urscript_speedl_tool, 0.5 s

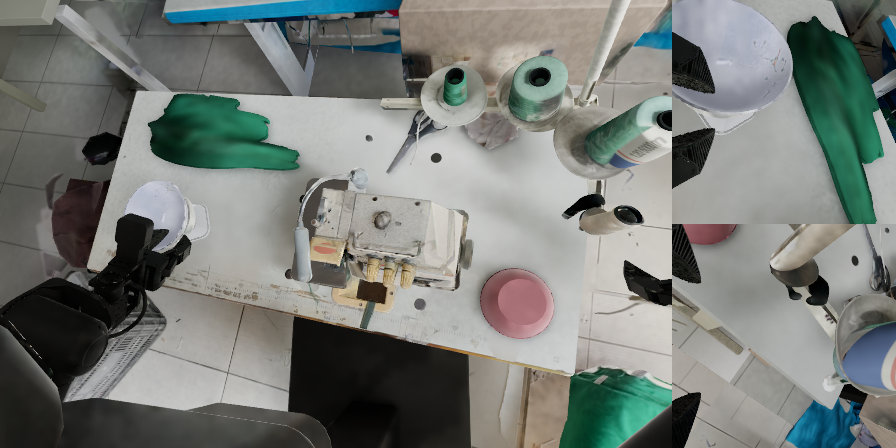R 329 742 100, -28 81 51, 89 2 45, 95. L -560 714 153, -17 80 58, 88 39 -28, 34. Camera 858, -26 94 21, 97 26 0

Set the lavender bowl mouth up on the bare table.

speedl(in_tool([0.000, 0.000, 0.000, 0.00, 0.00, 0.00]), a=5) # right
rq_move(0) # right
speedl(in_tool([0.005, -0.003, 0.071, -0.01, 0.00, 0.01]), a=5) # left
rq_move(255) # left
